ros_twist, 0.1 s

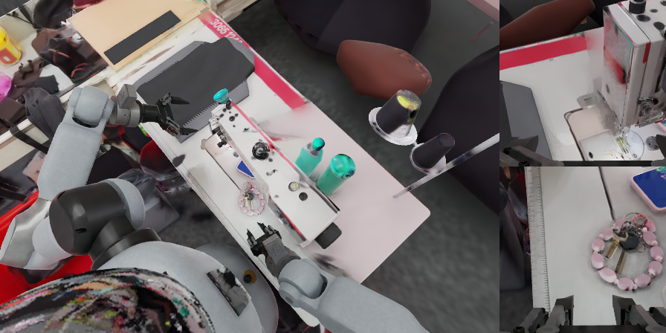R 226 99 128, 10 63 -77, 99 -15 1, 34. L 298 471 235, 75 -29 -60, -37 -93 -1, 102. Camera 118 -10 1069, 23 27 -94, 76 -65 0

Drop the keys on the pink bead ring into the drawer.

right_twist: {linear: {x: 0.007, y: 0.101, z: -0.020}, angular: {x: 0.01, y: 0.06, z: -0.27}}
right_gripper: {position: 0.033}
left_twist: {linear: {x: 0.000, y: 0.000, z: 0.000}, angular: {x: 0.00, y: 0.00, z: 0.00}}
left_gripper: {position: 0.102}
